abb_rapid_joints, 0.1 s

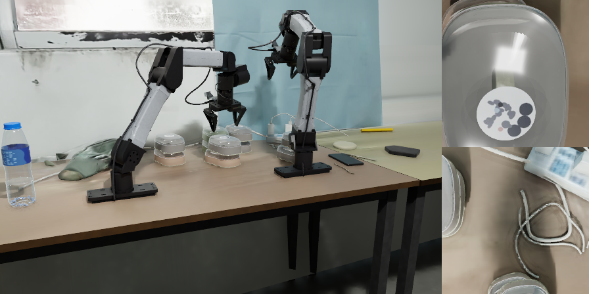R joints -13 76 99 -84 -5 -11, 272 -361 318, 49 -3 -87, -3 -100 2, 98. L joints -67 125 122 -79 -9 -78, 202 -94 148, 20 -7 -98, 19 -98 10, 98. Camera -1132 434 429, 90 -35 -25, -36 -93 0
T_ROB_R: MoveAbsJ [-13.5,75.8,98.5,-83.6,-5.1,-11.0], vmax, fine, tool0;
T_ROB_R: g_MoveTo 98.2;
T_ROB_L: MoveAbsJ [-66.8,125.1,122.0,-79.0,-9.2,-77.5], vmax, fine, tool0;
T_ROB_L: g_MoveTo 98.2;

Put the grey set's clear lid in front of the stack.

T_ROB_L: MoveAbsJ [-66.9,127.7,121.9,-79.5,-9.5,-78.2], vmax, fine, tool0;
